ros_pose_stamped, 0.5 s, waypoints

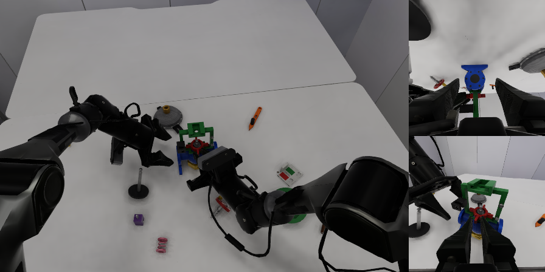R 411 12 81, 86 42 -27, 44 -90 1, 14. L 447 98 66, 4 -62 -78, 100 3 3, 72. Camera 14 44 688, 60 -6 -80, -10 -99 0
right_pose: {position: {x: 0.4105, y: 0.0118, z: 0.0811}, orientation: {x: -0.775, y: -0.182, z: -0.590, w: 0.135}}
right_gripper: {position: 0.0140}
left_pose: {position: {x: 0.4468, y: 0.0978, z: 0.0659}, orientation: {x: 0.661, y: 0.674, z: -0.221, w: 0.246}}
left_gripper: {position: 0.0722}

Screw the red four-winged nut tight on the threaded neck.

right_pose: {position: {x: 0.4106, y: 0.0119, z: 0.0813}, orientation: {x: -0.775, y: -0.182, z: -0.590, w: 0.135}}
right_gripper: {position: 0.0136}
left_pose: {position: {x: 0.4458, y: 0.0909, z: 0.0669}, orientation: {x: 0.655, y: 0.675, z: -0.236, w: 0.243}}
left_gripper: {position: 0.0728}
